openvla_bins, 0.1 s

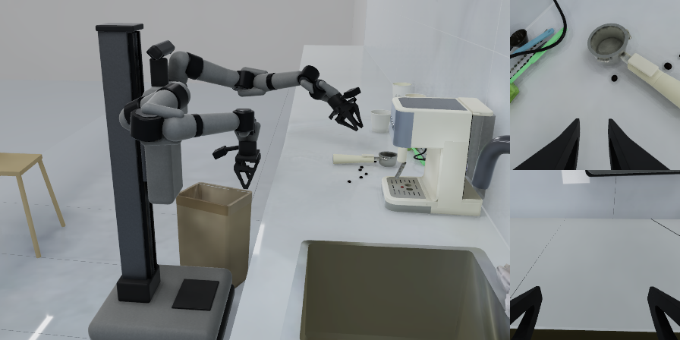R -23 34 1621, 0 94 33, 13 -33 94, 89. L 359 -152 1775, 59 78 -21, -76 45 -47, 23. Camera 573, 0 -94 -34

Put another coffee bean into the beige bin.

128 128 128 128 128 128 252 134 139 124 119 123 130 70
